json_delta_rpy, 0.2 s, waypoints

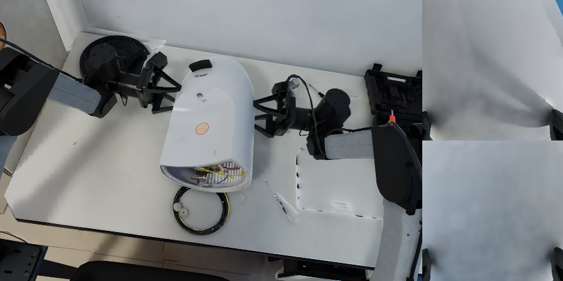R 414 -114 106, -5 100 -1, 11 0 -99, 94. L 423 86 104, -7 -100 0, -15 1 99, 95. Camera -9 2 720, 47 -3 -88, 14 -98 11

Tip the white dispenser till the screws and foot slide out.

{"right": {"position": {"x": -14.3, "y": 16.6, "z": 29.3}, "rotation": {"roll": 1.1, "pitch": -5.1, "yaw": 1.5}}, "left": {"position": {"x": -17.0, "y": -14.3, "z": 29.2}, "rotation": {"roll": -1.1, "pitch": -4.7, "yaw": -1.5}, "grip": 0.95}}
